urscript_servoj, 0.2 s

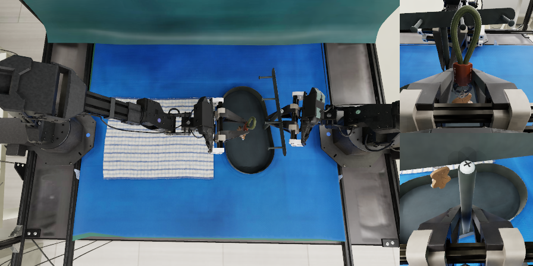R joints -6 -22 81 1 -29 0, 36 -194 94, 12 86 -50, 99 -13 0, 9. L joints 0 25 28 1 -47 -1, 2 -102 141, 0 -99 -11, -100 0 0, 21. Camera -158 11 790, 21 1 -98, 1 -100 -1
servoj([-0.1085, -0.3850, 1.4137, 0.0238, -0.5039, -0.0034]) # right
rq_move(214) # right
servoj([0.0058, 0.4380, 0.4862, 0.0199, -0.8206, -0.0236]) # left
rq_move(162) # left

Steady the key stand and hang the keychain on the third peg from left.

rq_move(255) # right
servoj([0.0136, 0.4916, 0.3980, 0.0294, -0.7751, -0.0322]) # left
rq_move(210) # left
